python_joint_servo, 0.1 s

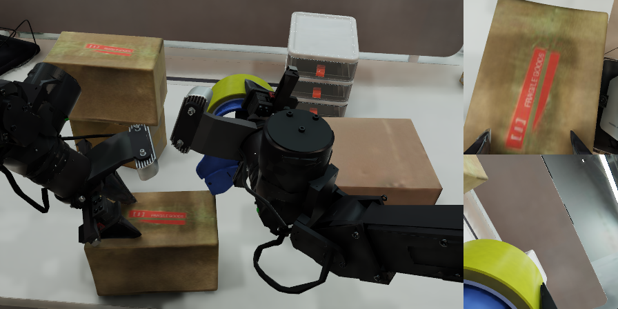R joints 55 90 55 39 41 -74, 362 0 274, 97 22 2, 5 -32 94, 22. L joints -14 82 61 -48 29 53, 281 148 124, 16 -55 -82, -95 -31 2, 57. Camera -117 10 623, 73 1 -69, 5 -100 3
right.servo_j([0.958, 1.578, 0.961, 0.673, 0.722, -1.292])
right.gripper.move(0.022)
left.servo_j([-0.240, 1.425, 1.067, -0.838, 0.508, 0.926])
left.gripper.move(0.057)

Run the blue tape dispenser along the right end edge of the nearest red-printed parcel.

right.servo_j([0.969, 1.603, 0.956, 0.708, 0.733, -1.292])
right.gripper.move(0.000)
left.servo_j([-0.243, 1.444, 1.040, -0.862, 0.449, 0.911])
left.gripper.move(0.058)
